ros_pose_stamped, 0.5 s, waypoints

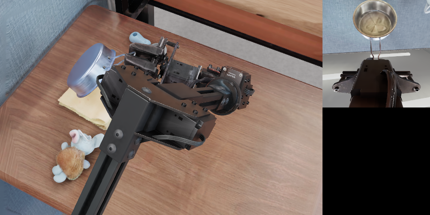R 355 90 135, -17 98 14, -99 -17 -3, 14. Camera 11 -137 633, 48 25 -84, 47 -88 0
pose: {position: {x: 0.3551, y: 0.0899, z: 0.1346}, orientation: {x: -0.509, y: 0.414, z: 0.569, w: 0.495}}
gripper: {position: 0.0142}

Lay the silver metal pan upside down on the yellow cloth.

pose: {position: {x: 0.3606, y: 0.0672, z: 0.0814}, orientation: {x: -0.565, y: 0.476, z: 0.515, w: 0.434}}
gripper: {position: 0.0082}
